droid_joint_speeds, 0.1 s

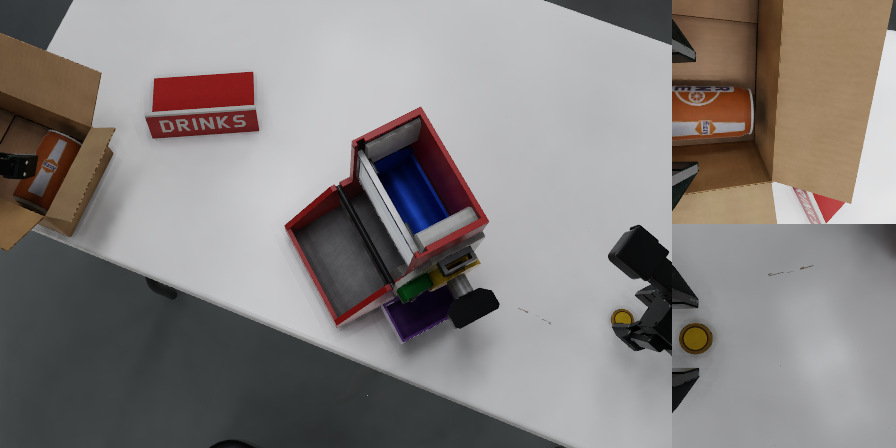R joints -65 -32 94 -60 -27 30 42, 512 -220 53, 5 21 -98, 97 -24 0, 48. L joints 84 108 21 -65 116 7 -32, 349 587 107, 43 -27 -86, 4 -95 32, 77. Camera 217 66 1075, 23 11 -97, 42 -91 0

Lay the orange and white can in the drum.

[0.00, 0.00, 0.00, 0.00, 0.00, 0.00, 0.00, 0.56, 0.79, 0.50, 0.24, 0.54, 0.51, -0.19, -0.16, 0.29]
